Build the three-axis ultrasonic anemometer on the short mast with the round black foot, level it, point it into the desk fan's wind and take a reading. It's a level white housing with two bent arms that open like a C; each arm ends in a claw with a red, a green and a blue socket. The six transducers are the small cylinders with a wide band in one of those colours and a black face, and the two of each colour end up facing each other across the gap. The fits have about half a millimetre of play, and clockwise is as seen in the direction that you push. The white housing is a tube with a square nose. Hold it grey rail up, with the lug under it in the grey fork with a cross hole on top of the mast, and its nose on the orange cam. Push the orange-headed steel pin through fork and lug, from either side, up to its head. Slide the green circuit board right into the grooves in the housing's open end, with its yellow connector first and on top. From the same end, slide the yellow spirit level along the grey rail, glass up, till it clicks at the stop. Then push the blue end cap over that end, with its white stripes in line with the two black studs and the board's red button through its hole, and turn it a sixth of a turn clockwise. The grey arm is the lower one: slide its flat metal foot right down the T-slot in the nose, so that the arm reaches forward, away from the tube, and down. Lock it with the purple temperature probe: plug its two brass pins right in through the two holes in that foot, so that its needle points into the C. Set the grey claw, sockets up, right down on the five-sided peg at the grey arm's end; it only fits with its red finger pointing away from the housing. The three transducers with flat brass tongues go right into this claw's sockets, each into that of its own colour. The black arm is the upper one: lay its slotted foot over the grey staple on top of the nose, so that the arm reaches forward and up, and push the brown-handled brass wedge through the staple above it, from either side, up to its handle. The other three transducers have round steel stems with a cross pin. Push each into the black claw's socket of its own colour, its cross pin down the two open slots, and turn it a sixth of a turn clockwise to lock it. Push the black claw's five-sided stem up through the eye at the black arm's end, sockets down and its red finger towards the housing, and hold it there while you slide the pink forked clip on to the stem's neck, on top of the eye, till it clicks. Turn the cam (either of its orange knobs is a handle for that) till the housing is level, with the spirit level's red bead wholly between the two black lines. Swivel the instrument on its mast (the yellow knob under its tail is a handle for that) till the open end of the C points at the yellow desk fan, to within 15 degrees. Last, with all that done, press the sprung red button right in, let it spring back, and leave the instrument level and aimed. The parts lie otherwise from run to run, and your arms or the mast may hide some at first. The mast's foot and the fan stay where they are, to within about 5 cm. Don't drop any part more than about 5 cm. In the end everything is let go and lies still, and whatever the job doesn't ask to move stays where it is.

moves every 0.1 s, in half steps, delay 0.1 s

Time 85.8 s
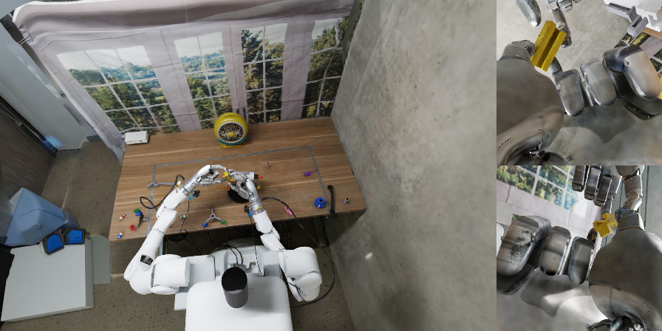C557 R475774410408465516481505402034e554800294 L472766411598509480521493597022e386782306

R490490505502502500464
R496494504502502500464
R500496502500502500480
R500496502500502500480
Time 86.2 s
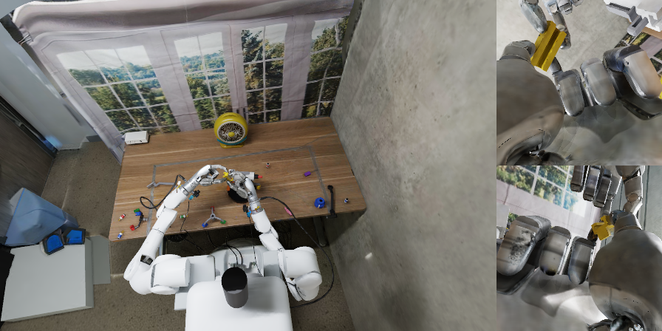C557 R474773410408465516481505402023e553800294 L472766411597509480521493597022e386782306

R500496502500500500480
hold
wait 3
L500500500500500502518
L500500498500500502518
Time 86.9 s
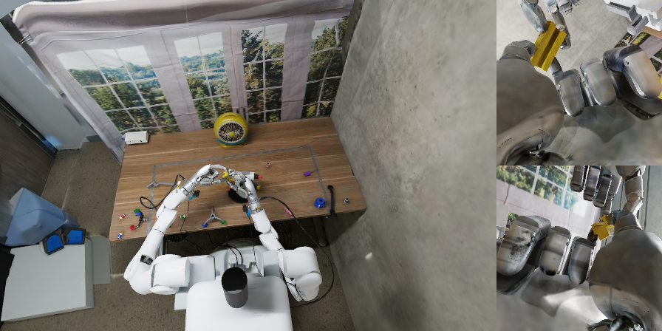C557 R474773411408465516481505402023e553800294 L471766411598508480521493598022e386782306

L500500498500500500515
hold
hold
hold
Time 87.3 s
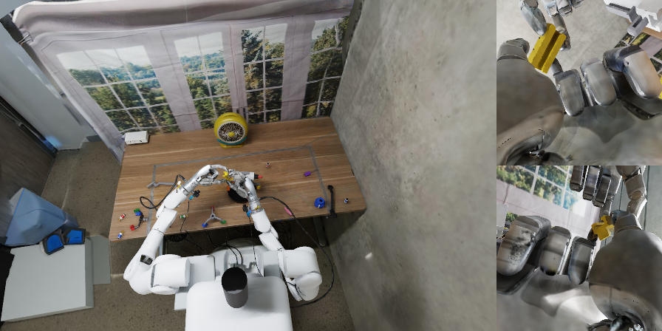C557 R474773411408465516481505402023e553800294 L472766411597509480521493598034e386782306

hold
L488498503
L476496507
L469498508
L472496506
L478498507
